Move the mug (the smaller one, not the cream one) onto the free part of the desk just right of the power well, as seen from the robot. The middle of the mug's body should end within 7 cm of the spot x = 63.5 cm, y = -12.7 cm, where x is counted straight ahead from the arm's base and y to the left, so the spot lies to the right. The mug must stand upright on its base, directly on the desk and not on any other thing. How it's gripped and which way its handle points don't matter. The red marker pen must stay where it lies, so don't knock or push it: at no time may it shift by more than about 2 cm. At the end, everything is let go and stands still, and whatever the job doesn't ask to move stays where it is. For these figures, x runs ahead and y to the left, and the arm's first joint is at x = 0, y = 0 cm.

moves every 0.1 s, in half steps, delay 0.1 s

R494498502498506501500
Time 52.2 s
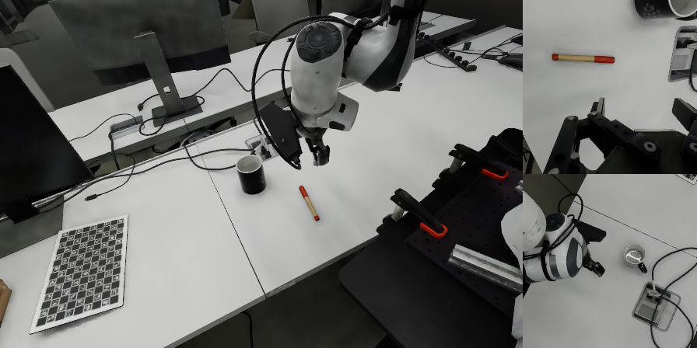C544 R516621390497593536465465587087e552465337

R487498506497512503500
R474496509495526504500
R465494511492538506500
R458494515491554508493
R457494518486566509493
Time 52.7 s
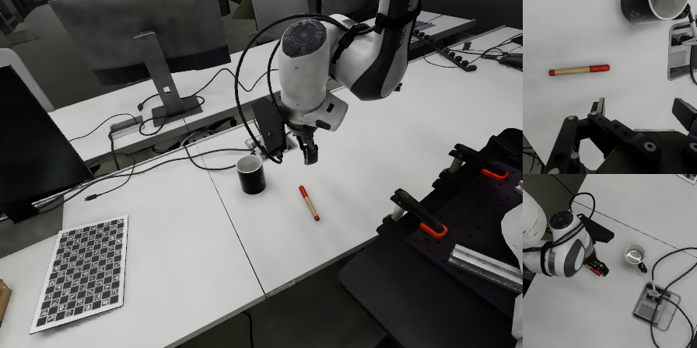C544 R511621392499594534481466592087e552465338

R452492524486578512487e538504552
R448490528485584513493e539510559
R448492531484590516487
R446496532483596517493
R442506528483598517488
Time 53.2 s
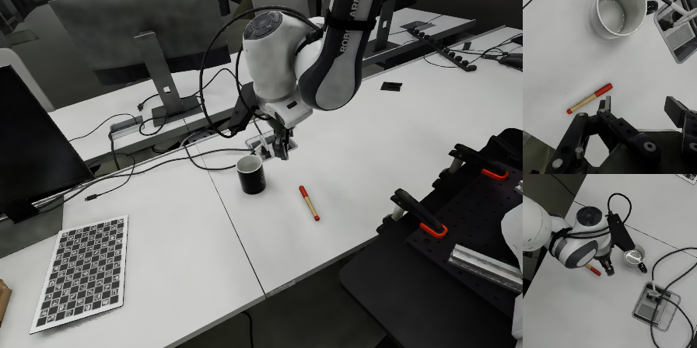C544 R502619395506597524531476592069e556466345

R438514523482598515494
R436520523482598515488e494546549
R434522524482596515493e492550549
R438524526483590514489
R441524526485582513500
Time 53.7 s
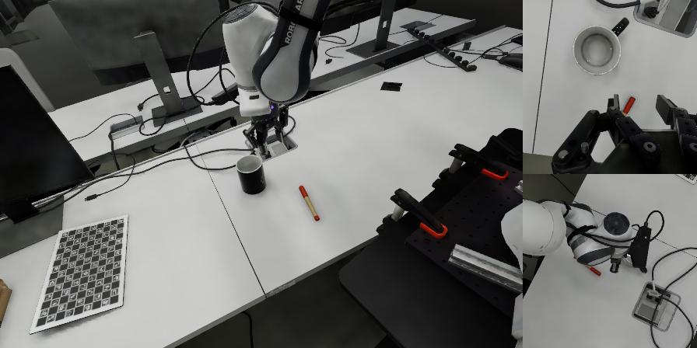C544 R491620399505599510580490559053e556472351

R446526522486568512500
R450526518486558509500
R461522512490544506500
R469518510491534505500
R480512507494522502500
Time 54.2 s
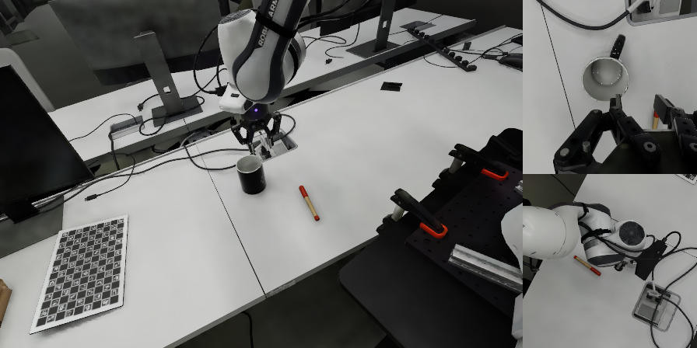C544 R483624402501600502597499526048e553478355

R485506504496514501500
R490500503496510501500
R491498502496508501500
R493496501497506500500
R494498502496506498500
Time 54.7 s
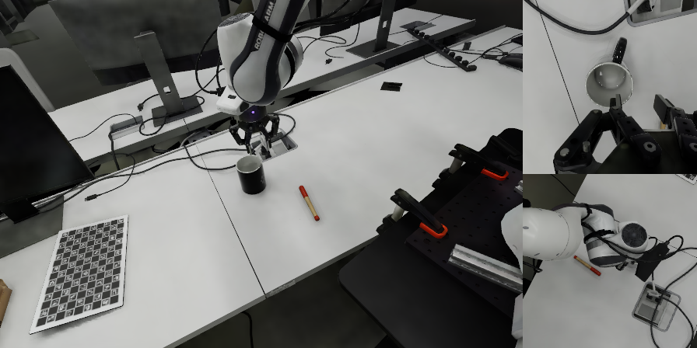C544 R482626403500600501598500520048e553480356

R496498501
hold
hold
hold
hold
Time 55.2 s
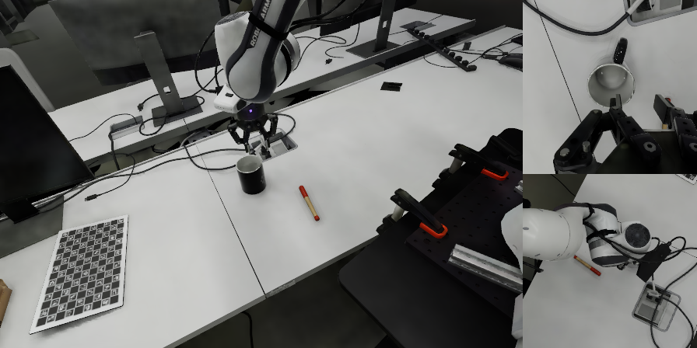C544 R481625403500600500598500518048e553481357

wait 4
R503508503
R504516507
R505538509
R505558512
R503574513
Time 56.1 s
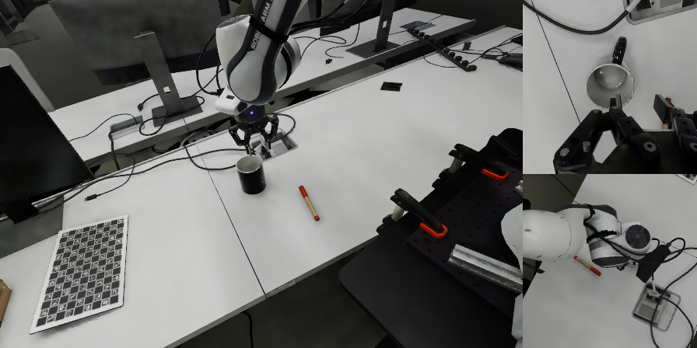C544 R482628403501600499598499517048e552483358

R502582514
R497576515505496503500
R496568517505496503500
R493552516507494502500
R493538516507494502500
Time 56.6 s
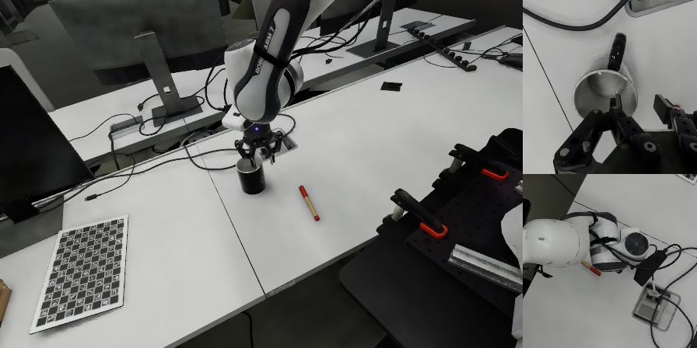C544 R483640403501600496599500516048e550491361

R493522516508494501500
R494512515508494501500
R494506515508492501500
R496502514508492501500
R497504513508492501460
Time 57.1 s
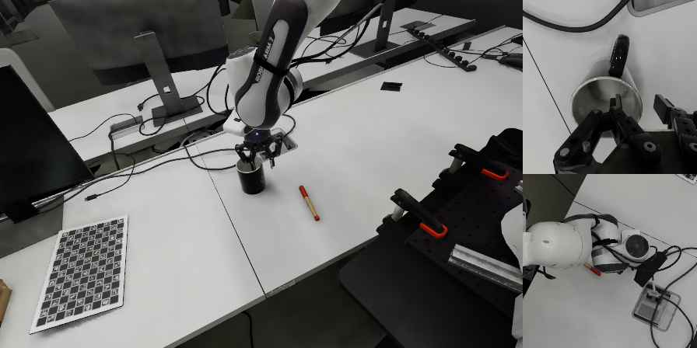C544 R482644403500600496599500515048e549495362

R499504511508492501460
R499504508507494502460
R501504504506496500464
R503502503503498500473
R503500500500500500482
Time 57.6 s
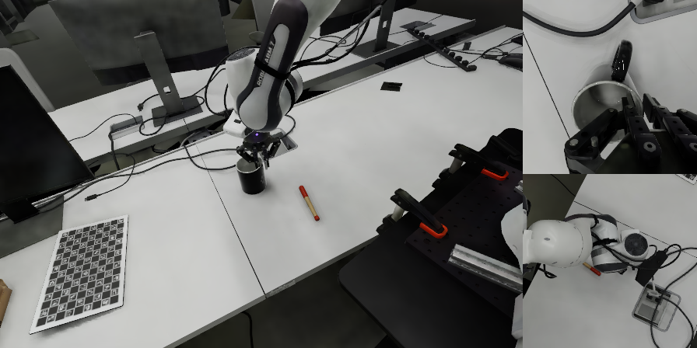C544 R482644405500600500598500518014e548495361

R504498499500500500491
R504498499500500500493
R504498499500500500493
R504498499500500500493
R504498499
R504498499
R504498499
R504498499
R504498499
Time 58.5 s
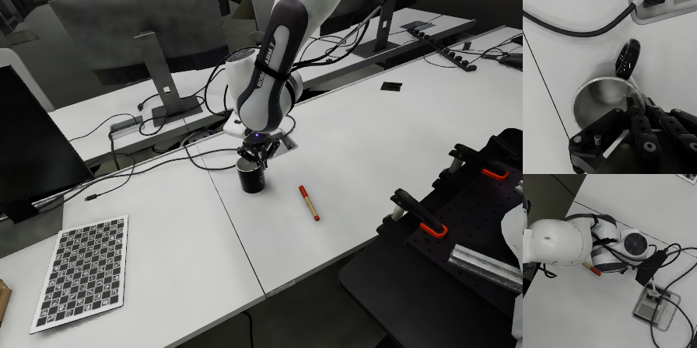C544 R482644405500600500598500519007e548495361

R504498499
R504498499
R504498499
R504498499
R504498499
hold
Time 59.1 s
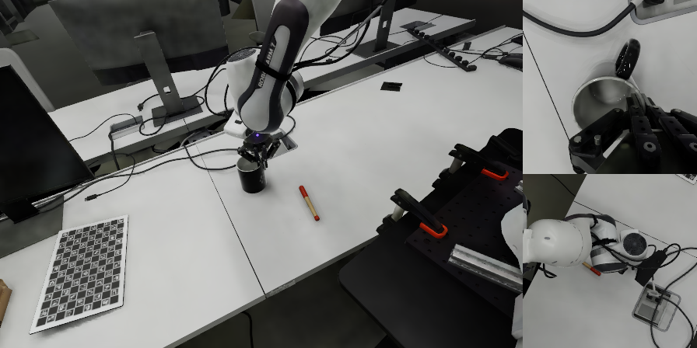C544 R482644405500600501598500519007e548495361

hold
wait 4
R499486498
R499474498
R503450503
R504428507
